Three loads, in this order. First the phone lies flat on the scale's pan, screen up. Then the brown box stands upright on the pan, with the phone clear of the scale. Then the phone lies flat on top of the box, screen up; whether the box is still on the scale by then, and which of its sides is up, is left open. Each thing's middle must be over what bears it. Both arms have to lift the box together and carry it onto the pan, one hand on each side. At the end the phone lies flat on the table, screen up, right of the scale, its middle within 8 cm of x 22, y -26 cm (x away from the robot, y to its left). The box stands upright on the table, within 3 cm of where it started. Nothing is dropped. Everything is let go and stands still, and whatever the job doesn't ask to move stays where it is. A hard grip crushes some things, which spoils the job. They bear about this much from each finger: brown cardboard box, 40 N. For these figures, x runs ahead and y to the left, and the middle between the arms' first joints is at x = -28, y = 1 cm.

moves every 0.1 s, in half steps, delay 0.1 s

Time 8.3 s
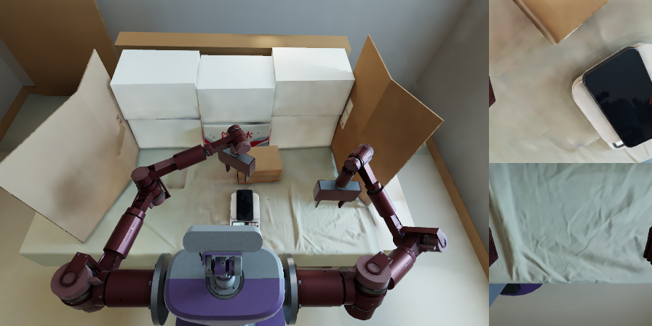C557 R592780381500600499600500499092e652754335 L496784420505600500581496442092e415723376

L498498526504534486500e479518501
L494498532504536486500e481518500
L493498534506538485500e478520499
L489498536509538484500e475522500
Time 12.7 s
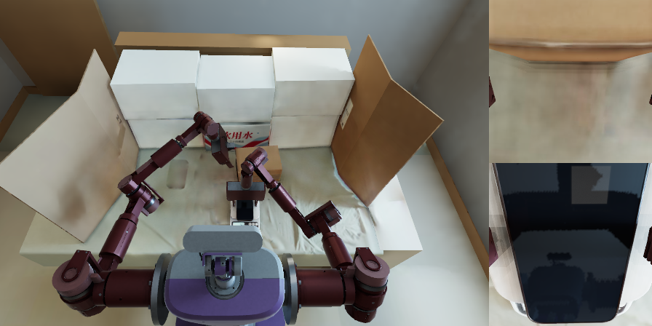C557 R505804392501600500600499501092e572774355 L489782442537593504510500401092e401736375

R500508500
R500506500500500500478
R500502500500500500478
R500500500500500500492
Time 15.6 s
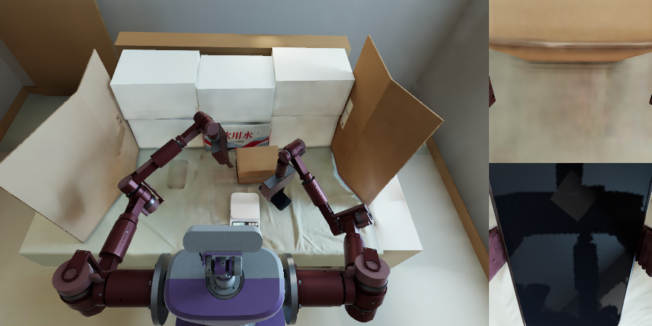C557 R542803404500600500574500567078e602772355 L489782442537593504510500401092e401736375

R568522514500466500490e550504478
R568520514500468500490e550502478
R568518512500468500490e547500477
R565518509502470499490e543502477
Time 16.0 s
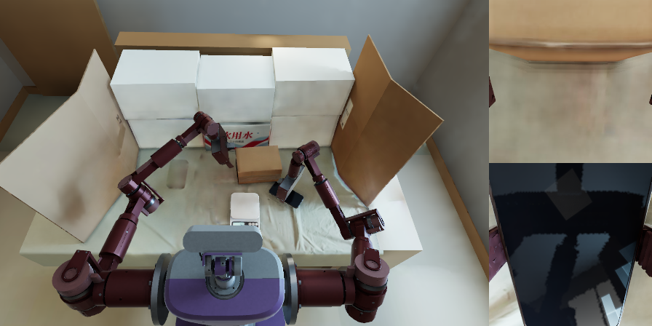C557 R556807407500600499554501584078e612773351 L489782442537593504510500401092e401736375

R560516507502472499490e539500478
R553512507500476500490e534498482
R546510505500480500490e528498484
R537506502502482499490e523498488
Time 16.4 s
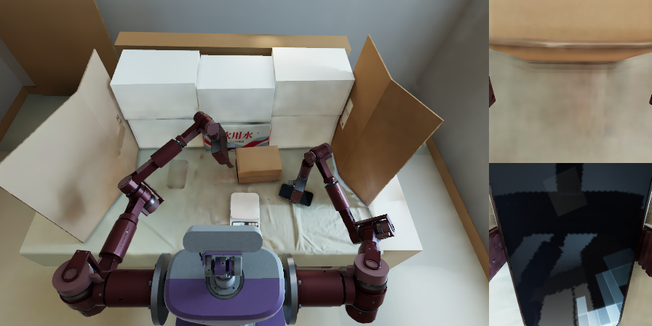C557 R568810409500600500535500594078e620773347 L489782442537593504510500401092e401736375

R528506501501488497490e518498490
R517504500e509498495
R506500500e504500499
hold
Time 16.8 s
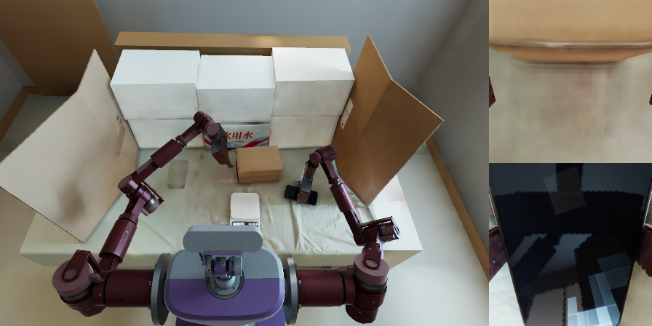C557 R573812409500600500528500596078e623773345 L489782442537593504510500401092e401736375

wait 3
R500508500
R500516500
R500514500
R500510500
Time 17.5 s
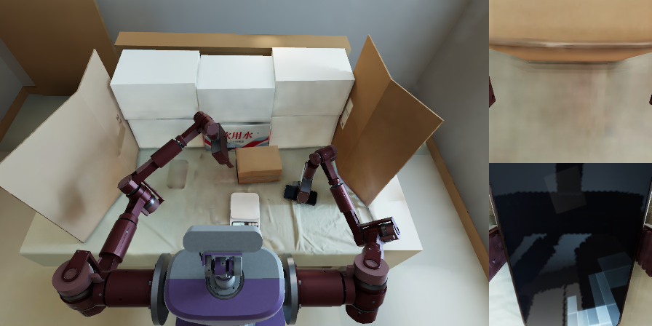C557 R573813409500600501528499596078e623773344 L489782442537593504510500401092e401736375

R500508500
R500506500500498500515
R500502500500498500515
R500500500500500500505
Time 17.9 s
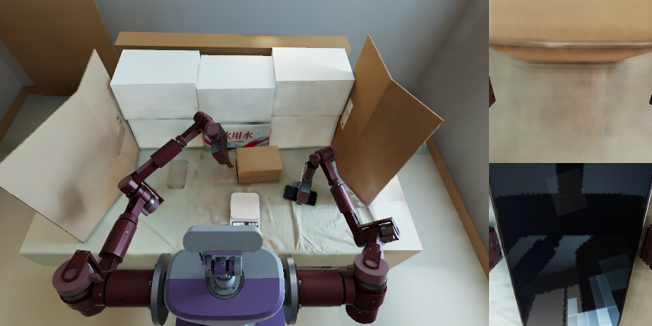C557 R573813410500600501527499596089e623773344 L489782442537593504510500401092e401736375

hold
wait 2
R500474500
R500448500
R500466500
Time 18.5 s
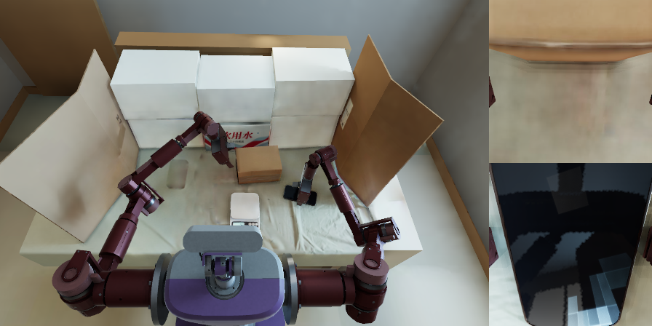C557 R573811409500600501527499596092e623773344 L489782442537593504510500401092e401736375

R500492500
hold
hold
R500492511501500502500e495498504
R497474539506500506500e480496515
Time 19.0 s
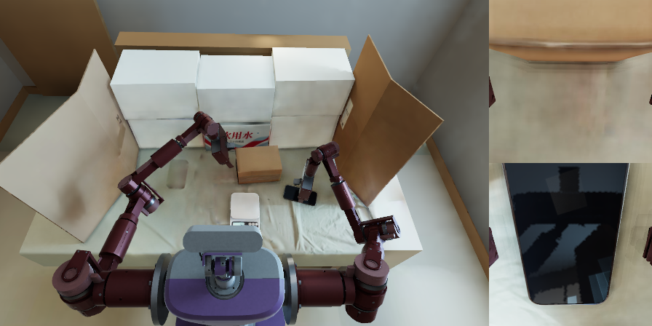C557 R573807410500600501527499596092e622771347 L489782442537593504510500401092e401736375

R496452573511498509500e463494528
R496432597513498512500e446488540
R496420605515498518500e432482547
R496420605514494521500e422476548
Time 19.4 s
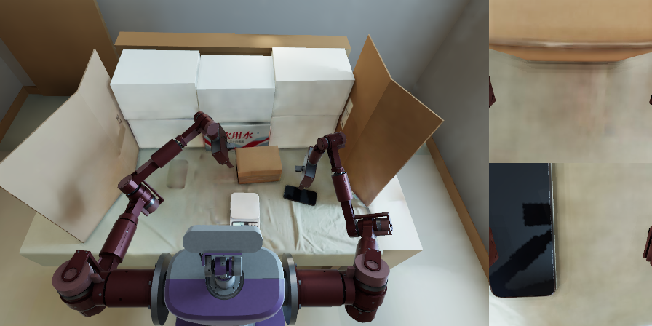C557 R573796426492599509526494596092e614769353 L489782442537593504510500401092e401736375

R492432594509492520500e416468550
R483446578503488522500e411462548
R469464557498482524500e411458544
R454480539496476525500e415458536
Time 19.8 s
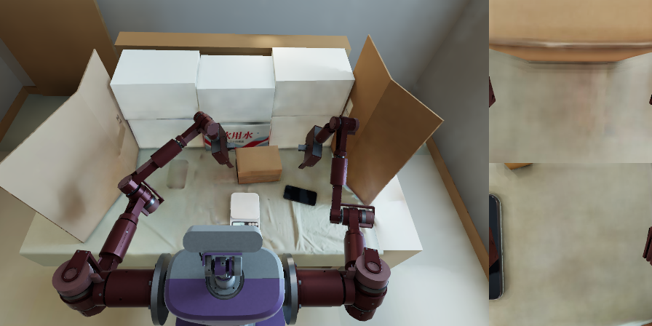C557 R571783445475596512518492598092e596762363 L489782442537593504510500401092e401736375

R441494520493472523500e421458529
R434504506492472520500e431462522
R434506498493474517500e444468515
R446506496496478512500e459476510
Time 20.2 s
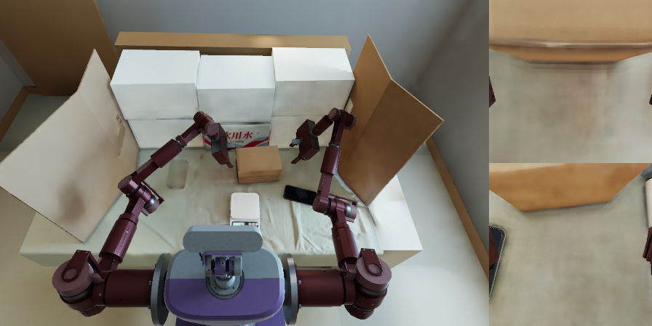C557 R559783449459591501499499600092e581754368 L489782442537593504510500401092e401736375

R466504495498486507500e477486506
R486500496e492494501
hold
hold
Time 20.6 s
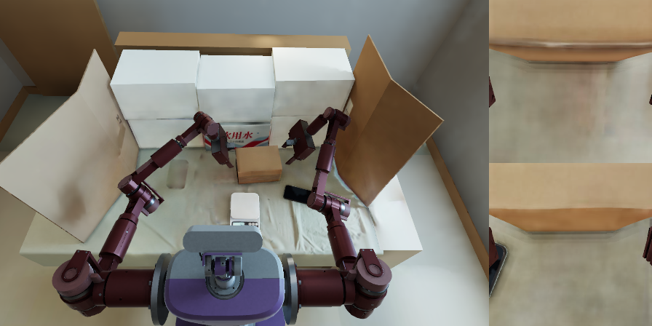C557 R553783448454589496490500600092e576752369 L489782442537593504510500401092e401736375

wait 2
R500510500 L502512499
R498522501 L504524501
R498524501500502500500 L504528501
R497524499 L503528501
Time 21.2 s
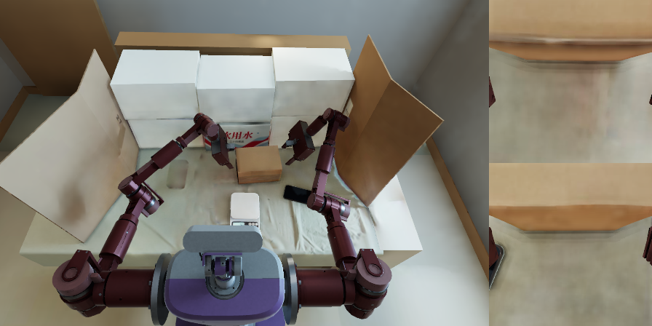C557 R553785448455589496490499600092e576752369 L489785442537593504511500401092e401737374

R497524499 L504528501500502500500
R499524498 L504528501
R499516498 L504518499
R496518499 L506518500
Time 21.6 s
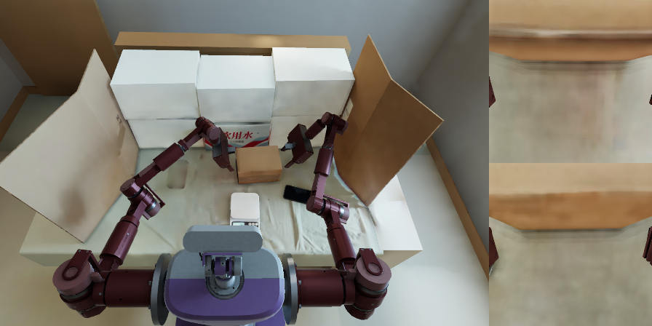C557 R553791448455589496491500600092e576755368 L489791443537593503510500400092e402739374

R489524500 L509524501
R491522499 L508522499e500498500
R487514498 L513514500e503492503
R482508498 L516508503
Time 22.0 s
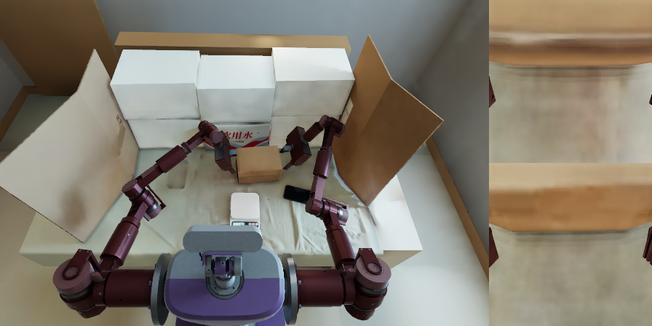C557 R551795448455589496491499600092e575757366 L492796442537593503509500400092e403740373

R485504499 L515502501
R487500500 L513500500
R491498499 L511500500
R491498499 L509498501
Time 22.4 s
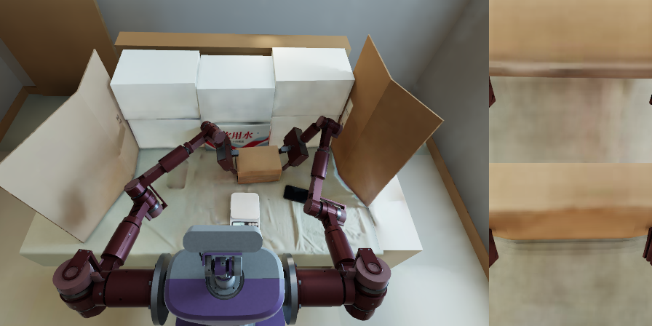C557 R548796448455589496491500600092e573757366 L493797443536593503510500400092e405739373

R494490500 L504490501
R497482499 L502482499
R497472492 L501470491e484480508
R495462485 L499462485e474480509
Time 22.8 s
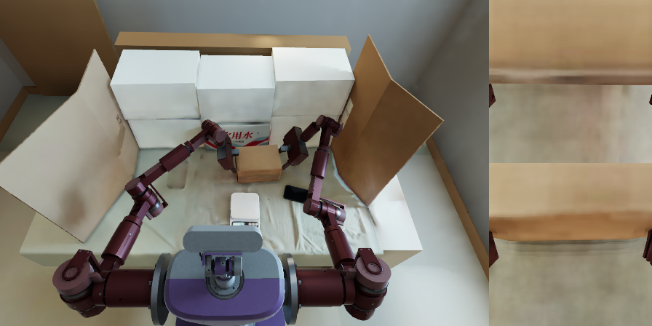C557 R548793448455589497491499600092e572757366 L493795443535593503509500400092e405738374

R490460472 L493458473
R486460460 L490458459
R483464451 L487462451
R484464446 L489466449
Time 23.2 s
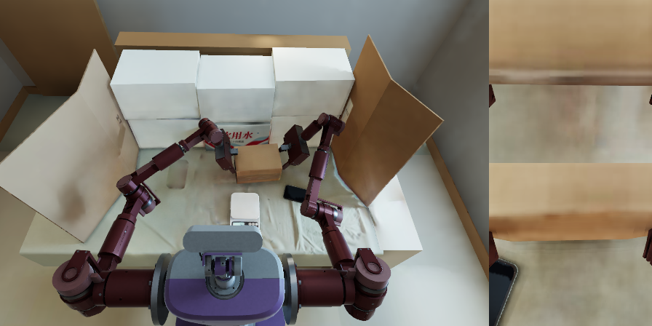C557 R546784441455589497491499600092e570758365 L492786436535593504510501400092e399736375

R489480470 L495480472
R495498493 L500496494
hold
hold
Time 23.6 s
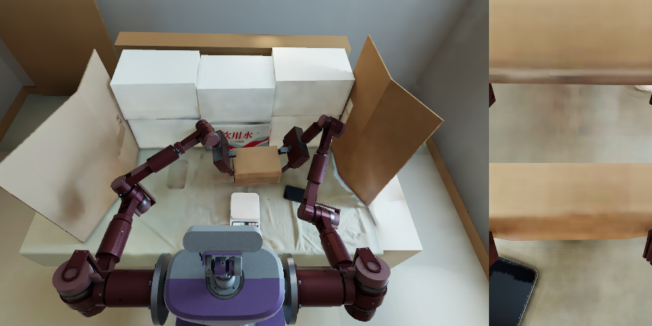C557 R545781436455589497491499600092e567761363 L490782431535593504509501400092e394736375

hold
R496500489498504501500 L500500494499502498500
R492500477498506501500 L499500485499504498500
R491502474500508500500 L498500482500506500500
R490502472500508500500 L498502482
